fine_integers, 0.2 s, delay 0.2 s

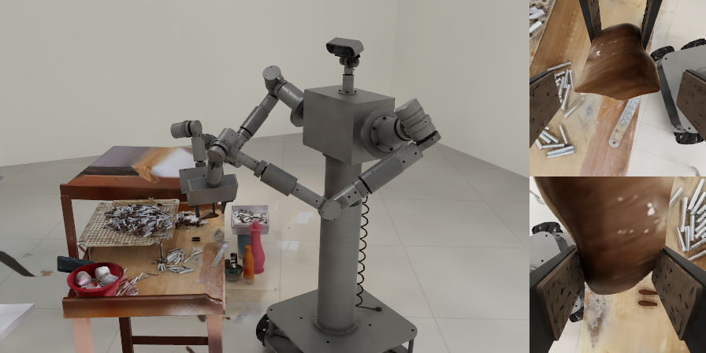R 568 -56 127, 7 33 -94, 93 -37 -7, 44. L 588 17 171, -15 -55 -82, -97 23 2, 78. Base. Camera 1248 1481 872, -48 -81 -34, -86 51 0
56754,-5584,12660,-23925,-15959,-3534,4395,58847,1732,17086,16243,-20413,4819,7789,0,0,0

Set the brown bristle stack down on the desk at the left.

56754,-5582,12670,-23929,-15954,-3538,3721,58447,-247,14601,16507,-20389,4912,7791,0,0,0
